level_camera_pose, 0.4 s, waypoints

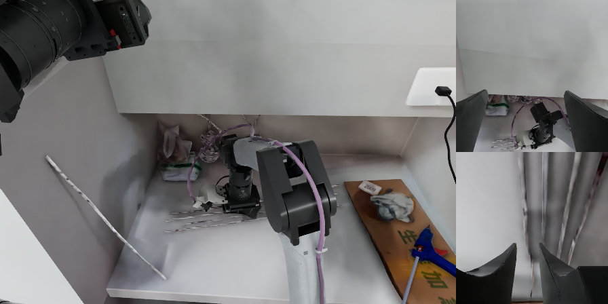R 65 683 536, -1 100 2, -17 -2 98, 24. L -149 118 404, 14 -6 99, 97 -21 -15, 87. Camera 720, 0 65 76, 100 0 0
R516671384499600502483498598024 L463530351514494599597479485087

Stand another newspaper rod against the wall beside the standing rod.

R517678382500600499483501599024
